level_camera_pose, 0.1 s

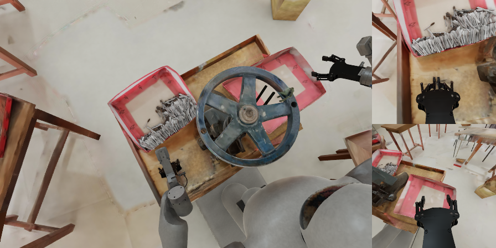R 503 786 375, -64 59 50, 61 0 79, 71. L -71 987 25, -23 84 49, 91 0 42, 6. Camera 1014, 0 98 20, 100 0 0
R626697344436559550561500579071 L482747256477584549591500542006

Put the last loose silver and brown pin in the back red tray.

L483747256477584549591500542021
